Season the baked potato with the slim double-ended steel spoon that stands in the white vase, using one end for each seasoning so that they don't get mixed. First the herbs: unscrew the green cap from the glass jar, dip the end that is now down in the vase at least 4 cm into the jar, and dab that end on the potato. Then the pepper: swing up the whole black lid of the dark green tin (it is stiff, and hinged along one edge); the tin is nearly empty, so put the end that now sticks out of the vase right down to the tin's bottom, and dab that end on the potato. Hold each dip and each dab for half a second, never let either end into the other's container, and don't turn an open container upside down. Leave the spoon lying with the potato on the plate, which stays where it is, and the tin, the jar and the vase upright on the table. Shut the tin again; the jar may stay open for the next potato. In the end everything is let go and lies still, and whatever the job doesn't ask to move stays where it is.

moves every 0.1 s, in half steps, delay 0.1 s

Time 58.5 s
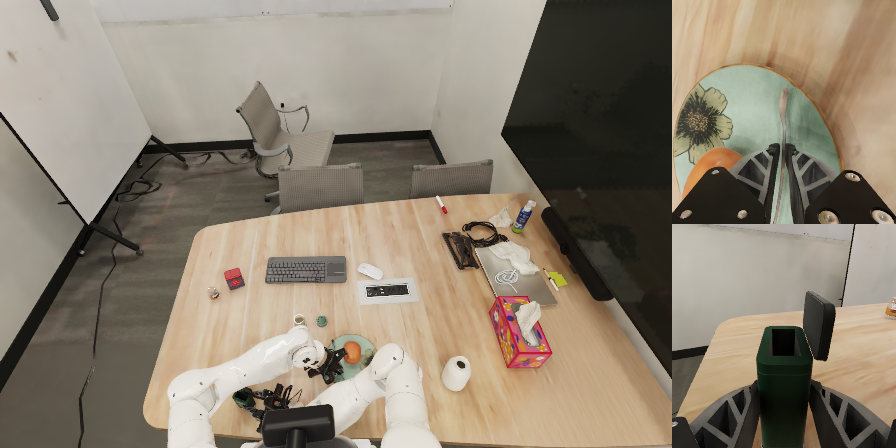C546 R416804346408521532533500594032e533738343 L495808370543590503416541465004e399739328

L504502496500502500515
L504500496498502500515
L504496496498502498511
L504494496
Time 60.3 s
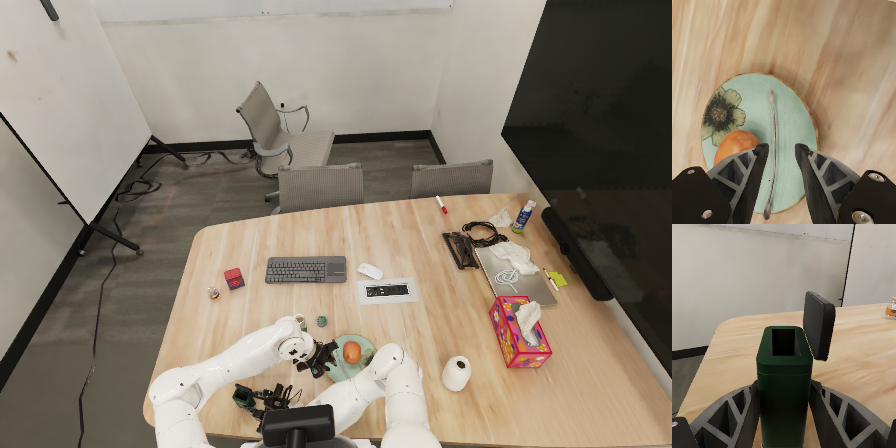C546 R416804346408521532533500594032e533738343 L484793368542591502415540467023e389732325

L383470482502508506493
L381472484502506506491
L381472484502508506494e438470432
L381474482502508506494
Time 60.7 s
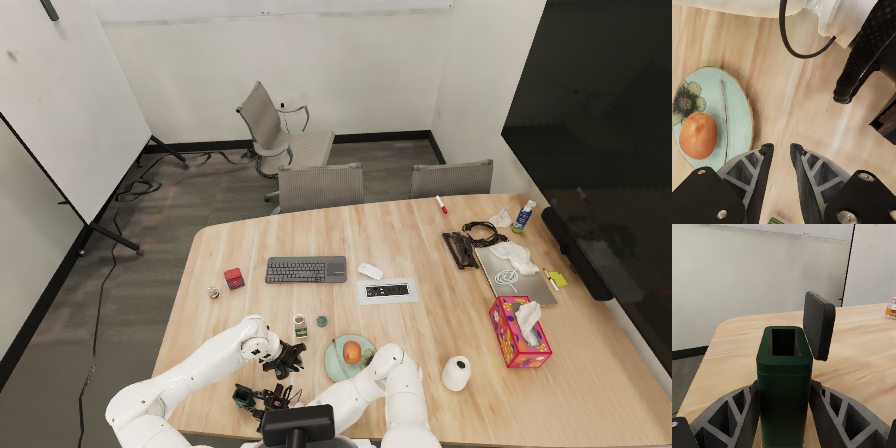C546 R416804346408521532533500594032e533738343 L458787365538592500411537472014e373724313

L381476482500506504500
L379476484500506506500
L379474488502506506500
L387488484502506506492
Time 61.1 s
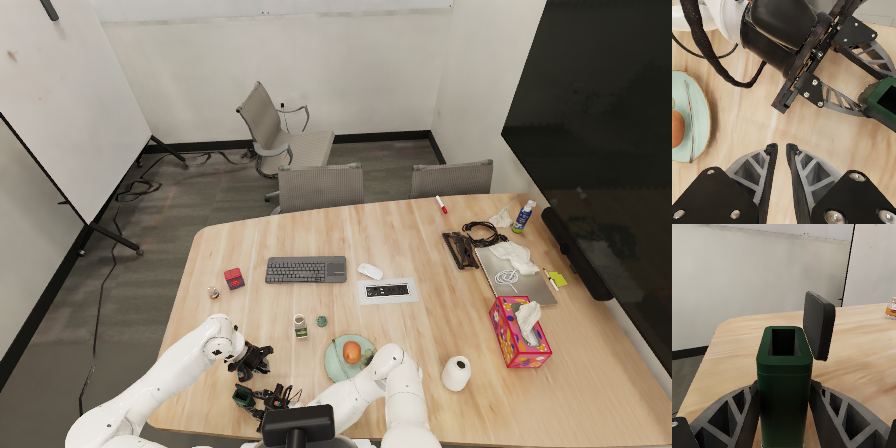C546 R416804346408521532533500594032e533738343 L433781361535594498409534478008e363717299

L393504483502504506492
L439532484
L477556488
L499546490
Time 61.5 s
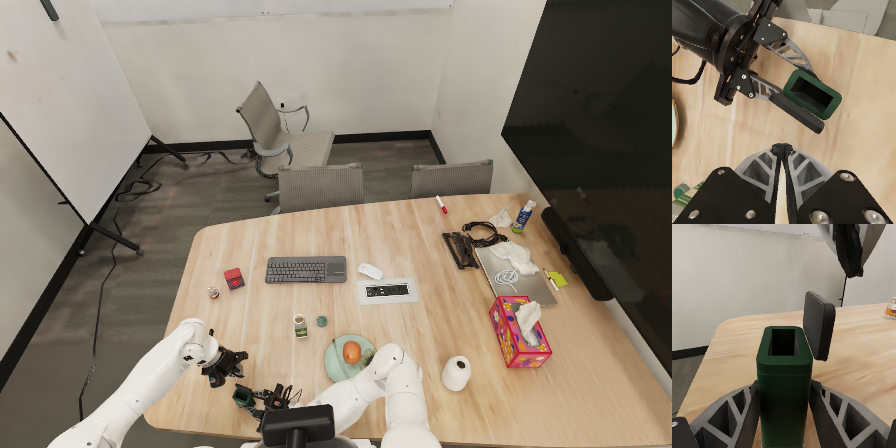C546 R416804346408521532533500594032e533738343 L417784359532595499407531481000e359713289

L498526494
L498512500
L498506500
hold
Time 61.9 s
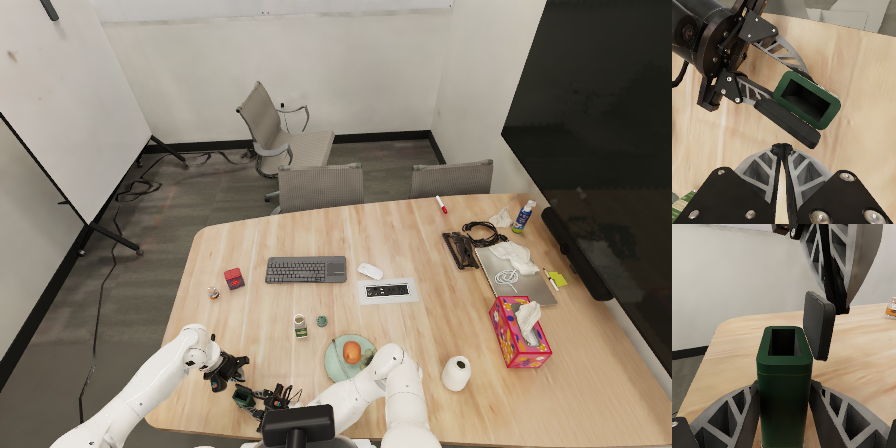C546 R416804346408521532533500594032e533738343 L417789358532595499407531480000e359714288

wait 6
L492496477
L483490455
L483494455
L488500463
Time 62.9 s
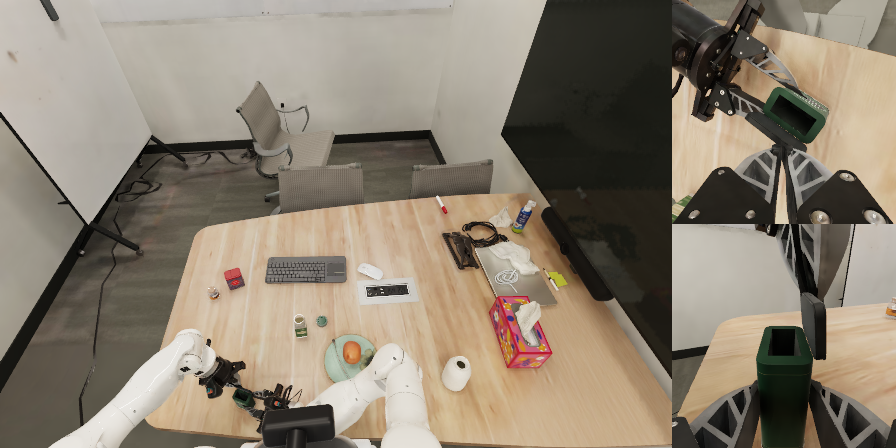C546 R416804346408521532533500595032e533738343 L414788352532595499407531480000e358712284

L492510469
L494516474
L495516482
L497514488
